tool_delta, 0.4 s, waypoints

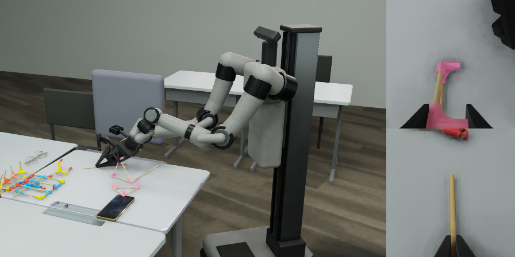R -415 820 1777, -82 53 -20, -24 0 97, 3. L -293 744 1668, -51 81 28, 51 2 86, 24. Base. Camera 832, 0 34 94, 100 0 0

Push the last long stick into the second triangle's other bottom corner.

R497507493499496499497 L501503500500500500476 B500500500
